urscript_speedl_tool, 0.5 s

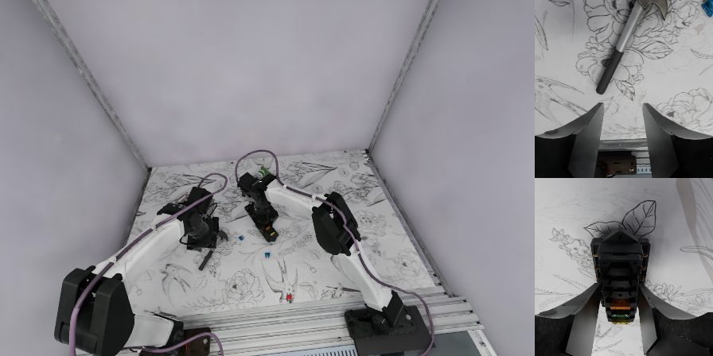R -29 786 442, -10 99 14, 81 0 58, 37. L -228 723 329, -1 96 27, 100 0 3, 39. Camera 824, -2 75 66, 100 3 0

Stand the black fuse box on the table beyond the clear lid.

speedl(in_tool([0.000, 0.001, 0.005, 0.00, 0.00, 0.00]), a=5) # right
rq_move(184) # right
speedl(in_tool([-0.001, 0.000, 0.000, 0.00, 0.00, 0.00]), a=5) # left
rq_move(138) # left
